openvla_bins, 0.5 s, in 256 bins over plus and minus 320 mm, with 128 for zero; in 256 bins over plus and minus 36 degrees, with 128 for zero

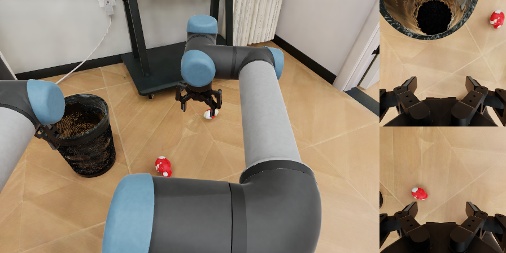R 27 -49 806, -1 70 72, 96 21 -19, 85. L -411 49 670, 1 67 74, 98 13 -13, 85. Camera 852, 0 -70 -71

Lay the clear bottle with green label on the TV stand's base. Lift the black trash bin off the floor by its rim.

168 123 167 129 115 114 255 112 112 150 127 45 29 255
